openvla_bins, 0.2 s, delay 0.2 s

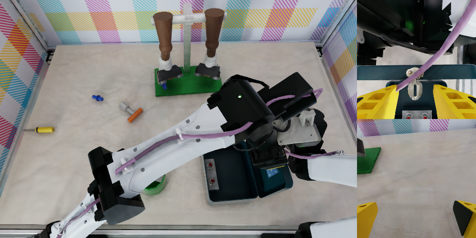R 304 -27 734, -6 -57 82, 100 -1 7, 94. L 214 70 531, 51 39 77, 8 87 -49, 42. Camera 701, -2 -49 -87

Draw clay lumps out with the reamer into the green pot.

128 128 128 128 128 128 255 117 120 116 127 126 127 115
